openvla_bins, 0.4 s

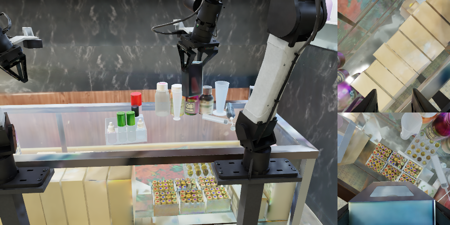R 71 -142 815, -24 78 58, 79 -20 58, 61. L -429 -104 779, 24 75 61, 74 27 -62, 33. Camera 409, 0 -92 -39

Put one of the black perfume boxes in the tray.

91 126 122 127 145 135 152 128 128 128 128 128 128 83
